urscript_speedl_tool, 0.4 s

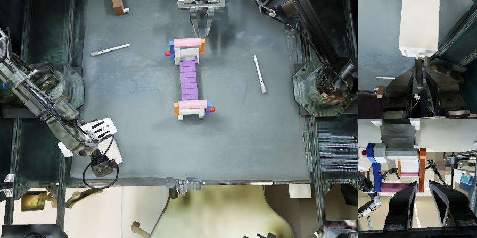R 68 915 457, 4 35 -94, 100 4 6, 21. L -266 878 132, -17 95 25, -88 -3 -48, 11. Camera 1039, -1 98 18, 100 1 0

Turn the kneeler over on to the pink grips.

speedl(in_tool([0.000, 0.000, 0.000, 0.00, 0.00, 0.00]), a=5) # right
rq_move(169) # right
speedl(in_tool([0.000, -0.009, -0.001, 0.01, 0.00, 0.03]), a=5) # left
rq_move(255) # left
